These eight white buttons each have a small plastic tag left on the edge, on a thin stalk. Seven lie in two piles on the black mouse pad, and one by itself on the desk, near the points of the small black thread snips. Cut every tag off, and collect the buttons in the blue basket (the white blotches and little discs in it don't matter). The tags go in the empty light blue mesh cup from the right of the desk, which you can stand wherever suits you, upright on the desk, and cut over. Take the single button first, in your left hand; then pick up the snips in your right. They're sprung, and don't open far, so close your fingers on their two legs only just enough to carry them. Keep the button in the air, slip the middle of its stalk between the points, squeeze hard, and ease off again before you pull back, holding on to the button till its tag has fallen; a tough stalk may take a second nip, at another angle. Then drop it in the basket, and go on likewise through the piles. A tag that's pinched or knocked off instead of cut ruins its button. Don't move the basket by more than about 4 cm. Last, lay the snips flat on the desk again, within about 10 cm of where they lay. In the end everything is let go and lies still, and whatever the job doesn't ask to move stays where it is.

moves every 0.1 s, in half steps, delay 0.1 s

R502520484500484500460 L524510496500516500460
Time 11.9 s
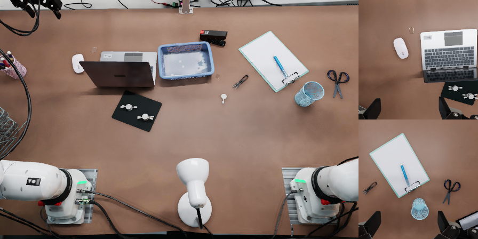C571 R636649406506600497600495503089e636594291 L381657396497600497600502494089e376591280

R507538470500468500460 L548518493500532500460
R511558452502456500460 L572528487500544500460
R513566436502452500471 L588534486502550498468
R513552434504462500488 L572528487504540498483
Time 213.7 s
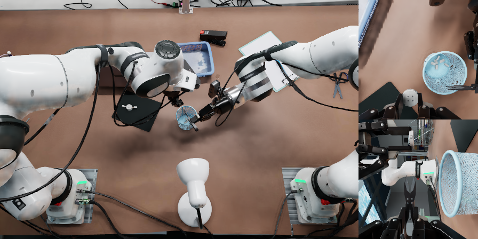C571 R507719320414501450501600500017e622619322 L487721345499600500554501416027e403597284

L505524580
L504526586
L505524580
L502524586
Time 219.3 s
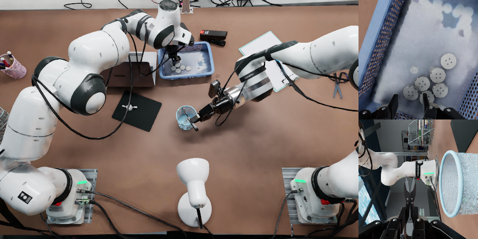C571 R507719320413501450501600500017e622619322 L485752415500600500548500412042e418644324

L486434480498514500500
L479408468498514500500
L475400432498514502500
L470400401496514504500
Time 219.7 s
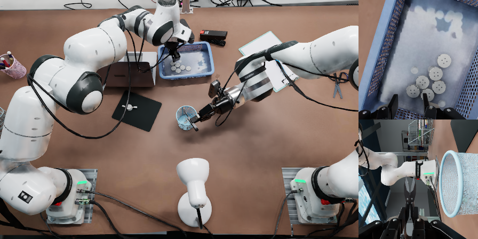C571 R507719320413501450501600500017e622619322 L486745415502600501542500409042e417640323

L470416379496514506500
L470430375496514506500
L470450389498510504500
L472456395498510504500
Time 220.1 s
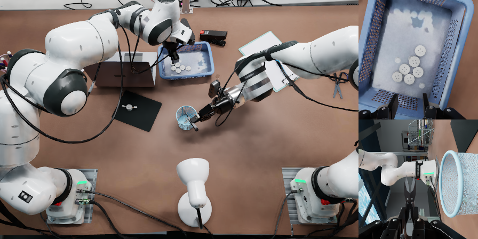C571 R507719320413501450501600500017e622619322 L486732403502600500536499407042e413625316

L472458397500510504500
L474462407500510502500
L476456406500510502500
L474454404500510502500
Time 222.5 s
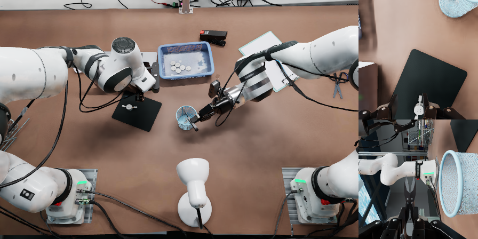C571 R507719320413501450501600500017e622619322 L451733357498600500506500400042e392594285

L409532470498504496500
L414528472
L420534475500502496500
L430536477500502498500
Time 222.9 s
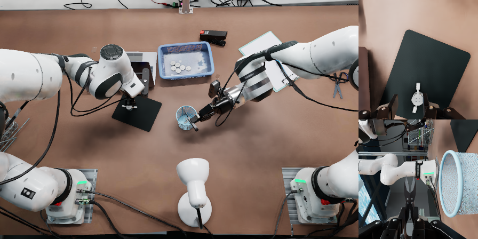C571 R507719320413501450501600500017e622619322 L440740355499600499501499400042e390594285

L444530477
L456532481
L466534487
L472536489
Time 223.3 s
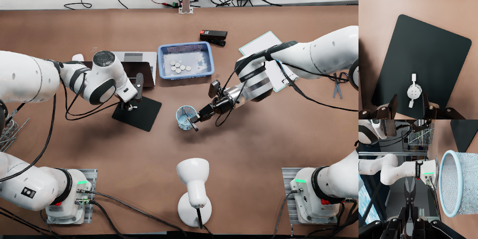C571 R507719320413501450501600500017e622619322 L434744353499600500499500400042e390594286

L474532494
L476532496
L478530496
L478530498
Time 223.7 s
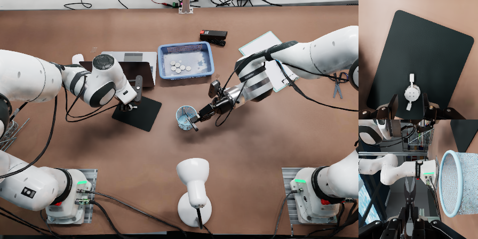C571 R507719320413501450501600500017e622619322 L433748352500600500499500400042e390595288

L478530498
L478530498
L478528498
L480522498
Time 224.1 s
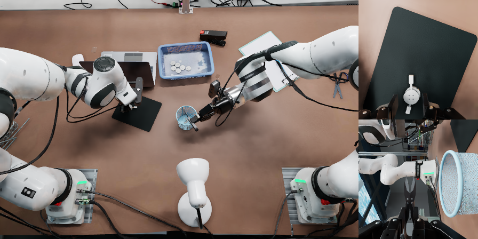C571 R507719320413501450501600500017e622619322 L433751352500600500498500400042e391596290

L480516498
L482510498
L482506500
L482506500
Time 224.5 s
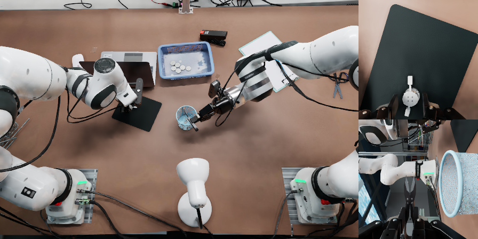C571 R507719320413501450501600500017e622619322 L433753352500600499498499400042e392597292

L484506498
L488506496
L494504494
L500502494
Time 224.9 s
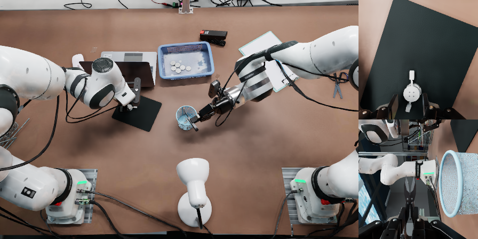C571 R507719320413501450501600500017e622619322 L430753353500600499500499400042e392597292

L504500496
L504498498
hold
hold
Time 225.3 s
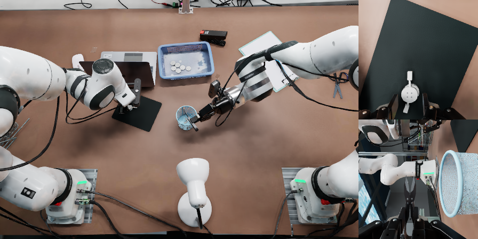C571 R507719320413501450501600500017e622619322 L431754352500600499500499400042e392597292

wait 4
L502504502500504498500
L504510502
L502510502
L502514500498508500500
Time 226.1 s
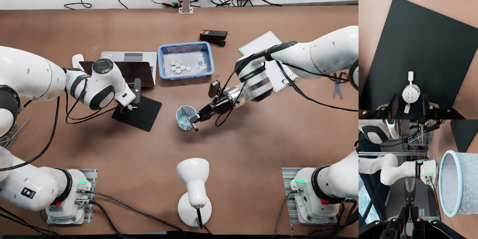C571 R507719320413501450501600500017e622619322 L431754352500600500501500400042e392597292

L502518500498510500500
L504516502498508500500
L504512504498508500500
L504510504500506500500
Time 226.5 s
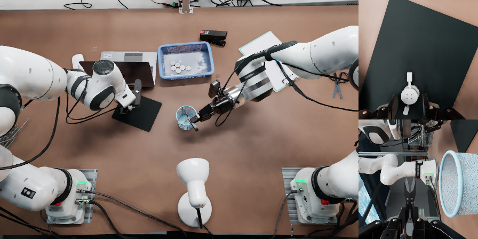C571 R507719320413501450501600500017e622619322 L431755352500600500499500400042e392597293

L504506506500506498500
L504506506
L502506504
L502506502
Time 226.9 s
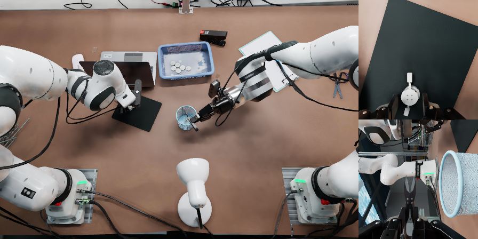C571 R507719320413501450501600500017e622619322 L431755352500600500498500400042e392598293

L502506504
L502504504
L502502504
hold
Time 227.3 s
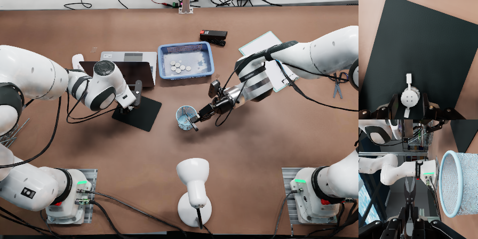C571 R507719320413501450501600500017e622619322 L431756352500600500496500400042e393598294

hold
hold
L502498496
L502498496
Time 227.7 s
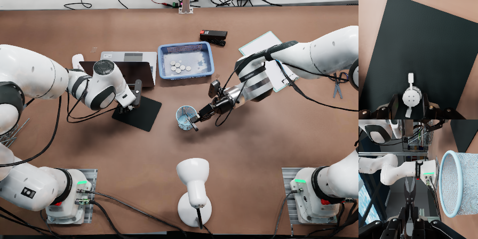C571 R507719320413501450501600500017e622619322 L431756353500600500496500400042e393598295

L502498496
hold
hold
hold
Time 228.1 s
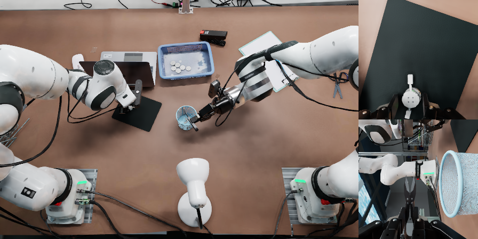C571 R507719320413501450501600500017e622619322 L431756353500600500497500400042e393598295

hold
L498498500500500502460
L498498498500500502460
L498498498500500502460
L498498498500500502473
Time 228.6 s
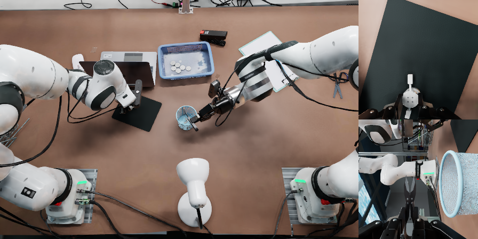C571 R507719320413501450501600500017e622619322 L431756353500600500497500400027e393598295

L498498498500500502474
L498498498500500502474
L498498498500500502474
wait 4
L502482500
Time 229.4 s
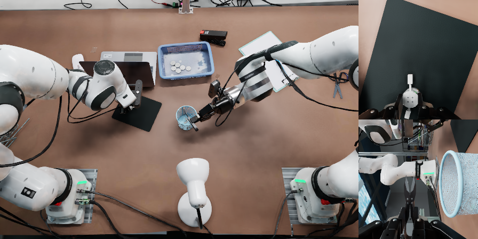C571 R507719320413501450501600500017e622619322 L431756352500600500496500400027e393598294

L506464500500496500490
L534446497500486500490
L562432495500476500490
L594422490500468498490
